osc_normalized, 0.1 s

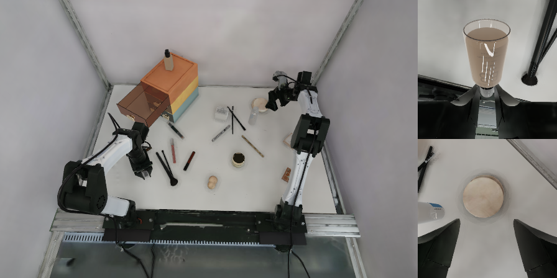R 584 -330 90, 54 57 -62, 72 -69 0, 85. L 177 256 67, -2 1 -100, 44 -90 -1, 21. Camera -196 -7 989, 52 0 -86, 2 -100 1

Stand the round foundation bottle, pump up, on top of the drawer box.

[0.000, 0.000, 0.000, 0.000, 0.000, 0.000, -1.00, 0.000, 0.000, 0.000, 0.000, 0.000, 0.000, 1.00]
